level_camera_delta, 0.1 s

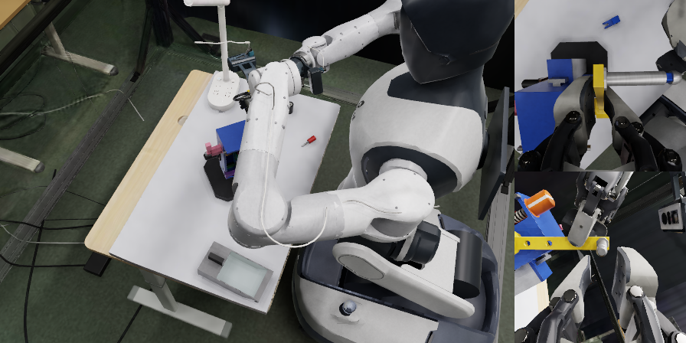R 27 909 862, -62 -24 -75, -18 -88 44, 21. L -13 928 811, -21 85 49, 92 1 39, 7. Camera 1244, 0 84 54, 100 0 0

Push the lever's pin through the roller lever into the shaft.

R505503507500500500501 L500500500500500500493
